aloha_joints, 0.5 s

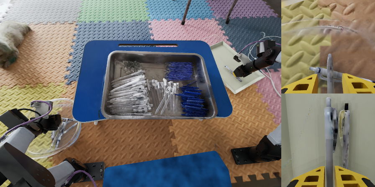R joints -15 123 91 -45 -11 -37, 450 -487 -188, 27 13 -95, 40 -92 -1, 7. L joints 44 80 31 -13 26 38, 253 545 -197, 60 -3 -80, -2 -100 2, 24. Camera 20 170 474, 45 -8 -89, -9 -99 5
[0.765, 1.405, 0.542, -0.235, 0.448, 0.667, 0.26, -0.262, 2.149, 1.593, -0.785, -0.193, -0.648, 0.07]

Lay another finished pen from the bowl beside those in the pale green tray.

[0.736, 1.460, 0.535, -0.159, 0.413, 0.636, 0.25, -0.261, 2.167, 1.563, -0.734, -0.197, -0.646, 0.00]
